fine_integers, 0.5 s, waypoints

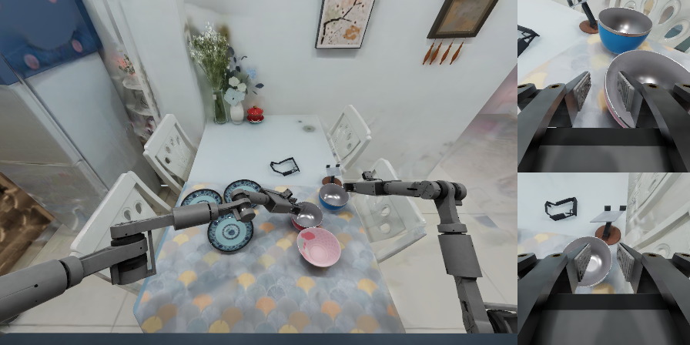R 619 -363 128, 69 15 -71, 15 -99 -6, 38. L 585 -153 55, 38 -68 -63, -84 -54 8, 38. Base. Camera 58 0 743, 72 1 -69, 0 -100 -1
61890,-36252,12837,-27994,-1737,-11450,3756,58521,-15347,5488,21879,-11418,9868,3814,0,0,0

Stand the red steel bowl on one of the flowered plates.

61890,-36253,12840,-27990,-1726,-11456,3956,58360,-16042,5313,21799,-11431,9846,3686,-23,17,0
